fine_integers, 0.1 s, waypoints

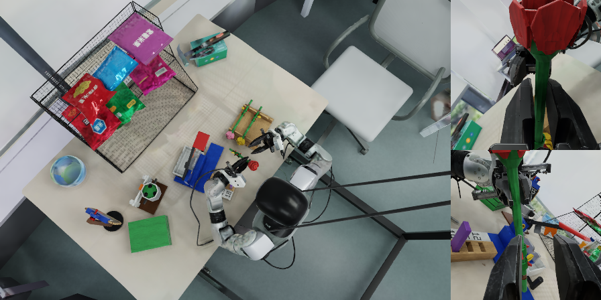R 214 -150 183, 39 92 5, 71 -33 62, 25. L 200 -99 196, -22 -98 1, -74 16 -66, 9. Camera 93 189 1331, 17 -23 -96, -80 -60 0
21422,-14974,18308,-11752,-15478,-19826,2508,20041,-9884,19630,5617,-17216,15739,910

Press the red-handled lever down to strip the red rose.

28173,-15831,21381,-15184,-13198,-19085,2427,20087,-9853,19701,5578,-17195,15801,0
